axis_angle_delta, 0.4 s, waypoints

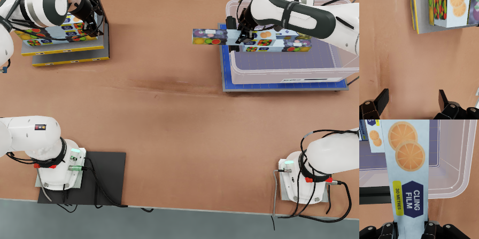R 461 -203 293, -2 25 -97, -100 -6 0, 37. L 470 341 322, 24 -25 -94, 97 7 23, 80. Camera -196 -1 1142, 33 1 -94, 5 -100 0

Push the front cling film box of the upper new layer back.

right position: -1.0 14.7 -0.7; rotation: -0.25 -0.09 -0.96 2.0; gripper: 0.0
left position: -1.5 -17.0 1.6; rotation: 0.01 0.98 -0.20 11.0; gripper: 8.0
